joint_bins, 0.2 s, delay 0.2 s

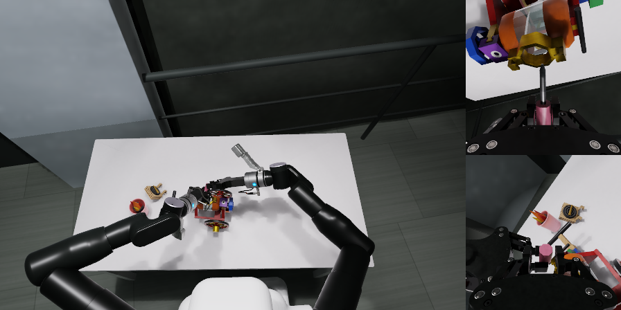R joints 56 33 -58 -85 97 49 15, 467 53 240, 9 92 -37, 58 -35 -74, 27. L joints -107 54 112 -121 57 -30 -41, 449 79 224, 54 -33 -77, 49 87 -2, 15. Camera 50 -2 1277, 46 -3 -89, -6 -100 0

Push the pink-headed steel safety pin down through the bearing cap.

130 128 124 129 130 125 129 0 128 128 128 128 128 128 128 0
